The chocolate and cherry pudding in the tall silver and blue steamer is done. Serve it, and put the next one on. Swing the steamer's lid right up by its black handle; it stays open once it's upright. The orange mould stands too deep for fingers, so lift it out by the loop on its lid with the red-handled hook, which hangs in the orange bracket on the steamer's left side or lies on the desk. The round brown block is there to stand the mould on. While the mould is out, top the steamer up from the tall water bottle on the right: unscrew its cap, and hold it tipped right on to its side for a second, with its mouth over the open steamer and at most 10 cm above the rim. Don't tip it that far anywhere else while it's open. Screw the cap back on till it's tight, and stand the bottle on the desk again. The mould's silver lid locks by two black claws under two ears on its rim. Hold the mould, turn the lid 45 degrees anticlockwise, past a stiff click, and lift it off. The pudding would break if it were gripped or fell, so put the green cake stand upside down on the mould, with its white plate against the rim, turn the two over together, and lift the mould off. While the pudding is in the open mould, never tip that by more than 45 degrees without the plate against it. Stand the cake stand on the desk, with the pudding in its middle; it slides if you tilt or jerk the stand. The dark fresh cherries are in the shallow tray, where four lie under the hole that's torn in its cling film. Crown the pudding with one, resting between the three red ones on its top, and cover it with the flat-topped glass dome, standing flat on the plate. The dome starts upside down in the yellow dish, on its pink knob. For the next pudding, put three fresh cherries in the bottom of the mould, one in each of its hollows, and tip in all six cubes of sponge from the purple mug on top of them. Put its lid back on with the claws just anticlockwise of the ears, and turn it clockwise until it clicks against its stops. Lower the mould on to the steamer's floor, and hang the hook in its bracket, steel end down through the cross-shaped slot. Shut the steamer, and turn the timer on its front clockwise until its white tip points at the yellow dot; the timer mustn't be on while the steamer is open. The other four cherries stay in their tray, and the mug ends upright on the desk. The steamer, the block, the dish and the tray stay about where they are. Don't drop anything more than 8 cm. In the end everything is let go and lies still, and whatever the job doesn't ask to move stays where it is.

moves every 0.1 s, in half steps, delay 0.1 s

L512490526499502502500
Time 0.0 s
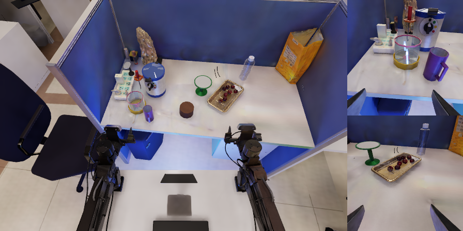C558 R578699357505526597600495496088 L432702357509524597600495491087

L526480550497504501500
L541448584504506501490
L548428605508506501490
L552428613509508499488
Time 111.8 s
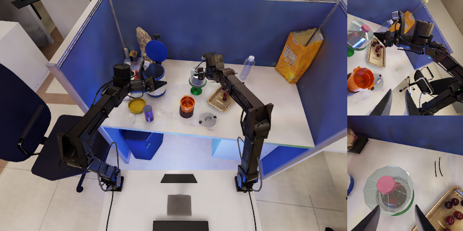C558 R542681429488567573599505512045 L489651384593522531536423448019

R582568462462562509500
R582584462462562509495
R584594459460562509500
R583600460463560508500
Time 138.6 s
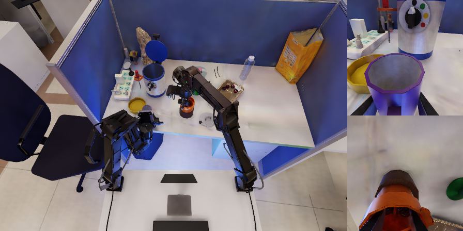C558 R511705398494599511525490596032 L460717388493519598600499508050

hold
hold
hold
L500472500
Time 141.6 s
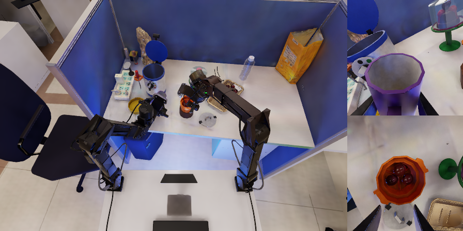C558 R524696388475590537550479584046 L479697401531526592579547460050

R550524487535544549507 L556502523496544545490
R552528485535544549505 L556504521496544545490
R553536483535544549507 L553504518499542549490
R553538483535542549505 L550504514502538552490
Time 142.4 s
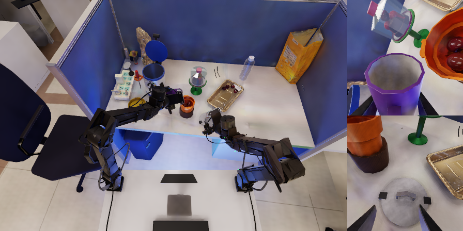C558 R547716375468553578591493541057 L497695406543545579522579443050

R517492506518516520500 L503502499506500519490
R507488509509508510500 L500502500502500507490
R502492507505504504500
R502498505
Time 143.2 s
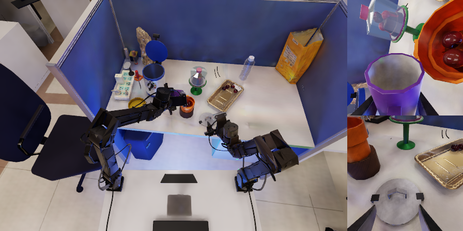C558 R550716375471542586595500532057 L498695406538546581513583447050

hold
hold
hold
R491516518500496500500 L508492495508500518490
R483532534 L518482492516498536490
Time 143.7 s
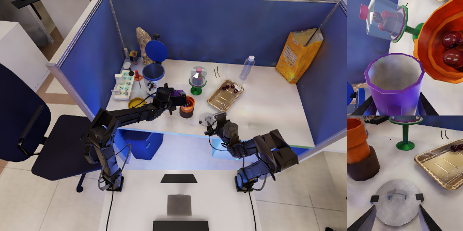C558 R550717376472542586595500531057 L498695406537546581511584447050

R476534542502494501500 L517480494525498548490
R475528544504494501500 L505484498528496555490
R480518531 L497488501527494553490
R487510517 L502482501526496546490
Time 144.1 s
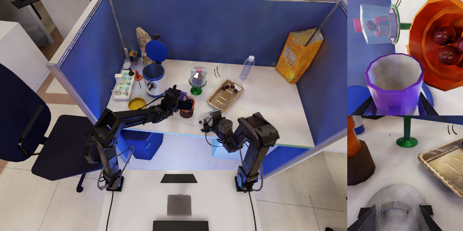C558 R546724384470543585595500533057 L502693404524544587484590459050

R493504506502498501466 L504480501523498536490
R496502500500498500466 L502482501519498529490
R496500499500498500479 L502484501516498525490
R497502497498498499488 L502484501515496523490
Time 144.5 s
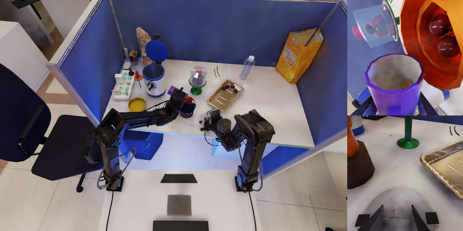C558 R545725386470542586594501533036 L503691403516537592463588470050

R497502497500498500488 L504486500515496523490
R497502497500498500488 L504484500515496523490
R497456497 L504484500515498523490
R499412497 L504484500515498523490
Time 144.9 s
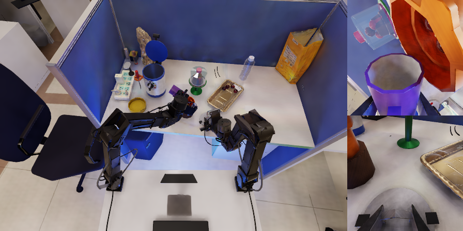C558 R545722385469542585594501533036 L505690403510531595448583478050

R500436500 L505486498515496523490
R502490494494498498490 L506488496514496525490
R503516493493498497490 L505488498513498522490
L503488499512498519490
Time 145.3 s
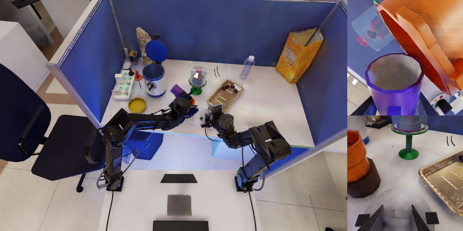C558 R545714385469542585594501534036 L507689402506525597437576484050

R499496502 L501490498510496512490
R499496502 L501494498505496508490
L496498500498498495490
L490500505494498483490
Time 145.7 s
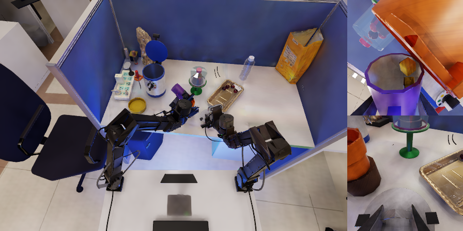C558 R545715385469543585594501534036 L508688402504522598432572487050

L479496509480498456490
L472490513469500433490
L467494515459500414490
L467502513454500406490
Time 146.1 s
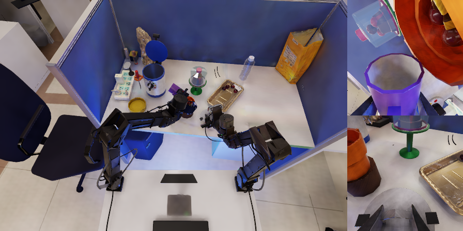C558 R545715385469542585594501534036 L503688404512533594455586475050

L472506511452500410490
L478506509457500416490
L486506503466500436490
L491502501475500452490
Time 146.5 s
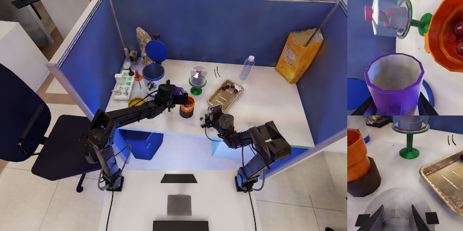C558 R545714385468542585594501535036 L497689407532546583503587451050

L496498499486500474490
L499496497496500488490
L501496496
L501494498
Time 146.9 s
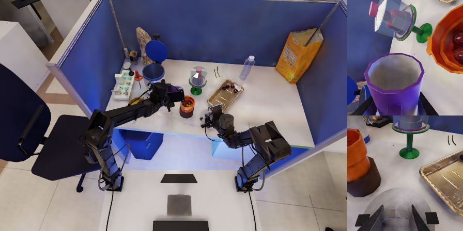C558 R545714385468542585594501535036 L496691407539548579516581444050

L500490500
L500490500
L500492500
hold
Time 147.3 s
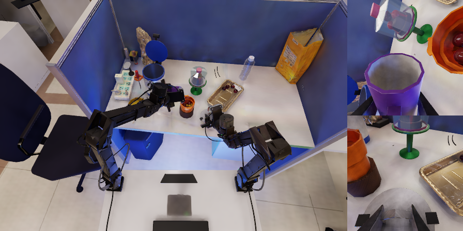C558 R545714385468542585594501535036 L496690407539547579517581444050

hold
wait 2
L484508492499488485490
L468516484500478470490
L448524479501464451490
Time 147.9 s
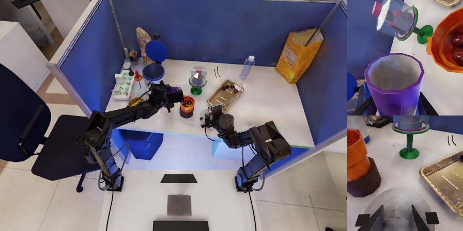C558 R545714385468542585594501535036 L494691405539545580523580444050

L436522476504454437490
L431520474504448431490
L428518475506448427490
L429518474506448427490
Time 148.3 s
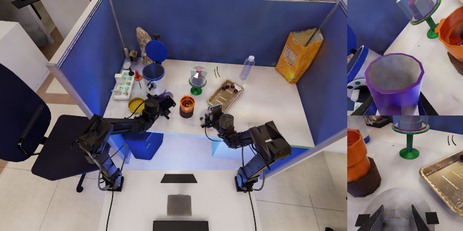C558 R545714385468542585594501535036 L482698399529532590564564457050

L429520472506448427490
L429526472503448429490
L428530469502448430490
L436542472502454437490
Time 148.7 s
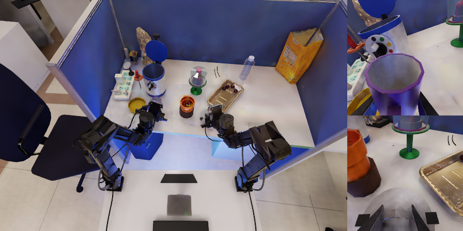C558 R545714385468542585594501535036 L469703392509521597595528485050

L443554475503460446490
L464556487502476467490
L484552496501488485490
L494534500501496496490
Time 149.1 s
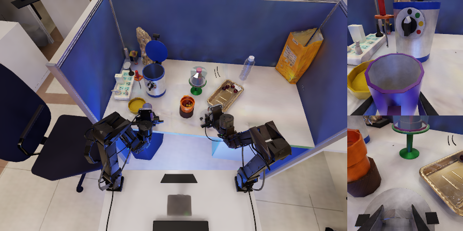C558 R545714385468542585594501535036 L460713388495520598600500505050

L496520500
L496508500502498501525
L496508499499498502525
L496506499499498504516
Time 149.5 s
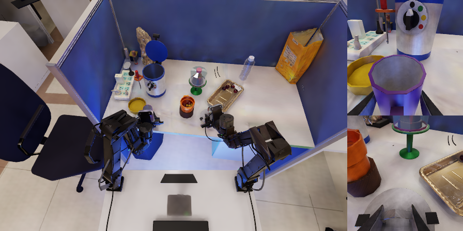C558 R545714385468542585594501535036 L460716388495518598600498506064

L496510499
L496510499
L496510499
L496508499
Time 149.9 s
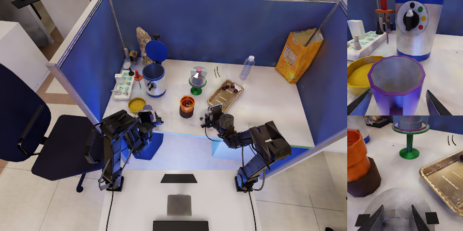C558 R545714385468542585594501535036 L460716389494518598600498506073

L497506497
L499504497
hold
hold
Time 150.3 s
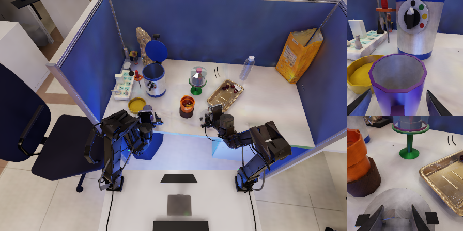C558 R545714385468542585594501535036 L460717388494519598600499507073

hold
hold
L502494460
L505488423
L507478407
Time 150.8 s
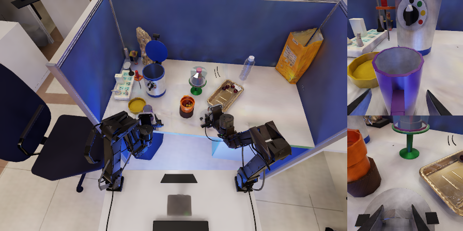C558 R545714385468542585594501535036 L461717381495520598600502505073

L503476407502496494500
L527480450502502494500
L551486495503510497500
L587486519505522498506
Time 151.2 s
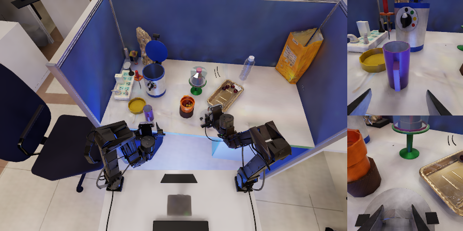C558 R545714385468542585594501535036 L465713370496518598600500504073

L612482525507530498506
L625480525509534499507
L624480523508534501505
L624478523508534501506
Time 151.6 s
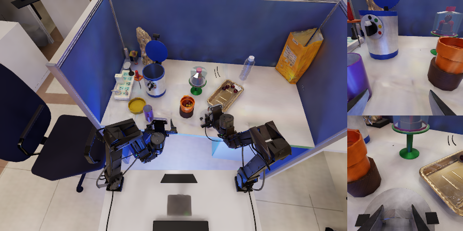C558 R545714385468542585594501535036 L485709375513513598599499487081

L626480523506534500500
L598486517504528500500
L572492512504522501500
L538496506502512501500
